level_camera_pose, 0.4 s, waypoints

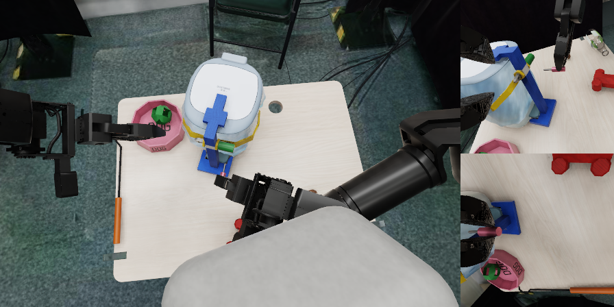R -19 743 170, -41 84 36, -86 -49 16, 13. L -171 625 254, 73 65 20, -68 71 18, 42. Camera 914, 0 95 31, 100 0 0
R495686293459584536414451516013 L457656313573565520432571518042

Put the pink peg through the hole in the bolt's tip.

R479678296448575540424438518000
